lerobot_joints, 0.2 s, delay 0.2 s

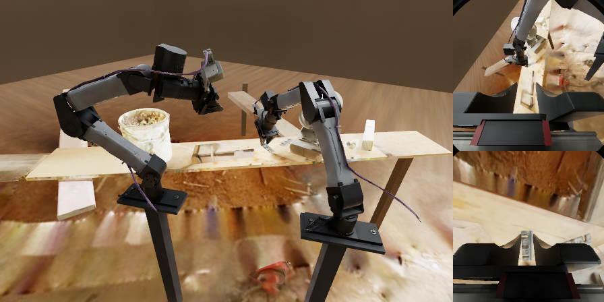R joints 31 131 102 -30 -2 -4, 451 -29 17, 42 30 -86, 59 -81 1, 27. L joints -81 40 59 -37 -31 23, 133 104 321, 64 -72 -27, -73 -44 -52, 43. Camera -561 -95 586, 82 21 -53, 24 -97 0
{"right_j1.pos": 31.5, "right_j2.pos": 131.4, "right_j3.pos": 102.2, "right_j4.pos": -30.1, "right_j5.pos": -2.1, "right_j6.pos": -4.2, "right_grip.pos": 31, "left_j1.pos": -81.1, "left_j2.pos": 40.5, "left_j3.pos": 58.7, "left_j4.pos": -36.7, "left_j5.pos": -31.3, "left_j6.pos": 23.1, "left_grip.pos": 49}

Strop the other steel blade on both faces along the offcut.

{"right_j1.pos": 30.9, "right_j2.pos": 130.8, "right_j3.pos": 104.5, "right_j4.pos": -35.5, "right_j5.pos": -3.7, "right_j6.pos": -5.0, "right_grip.pos": 0, "left_j1.pos": -76.1, "left_j2.pos": 41.2, "left_j3.pos": 38.7, "left_j4.pos": -8.2, "left_j5.pos": -50.4, "left_j6.pos": -0.4, "left_grip.pos": 50}
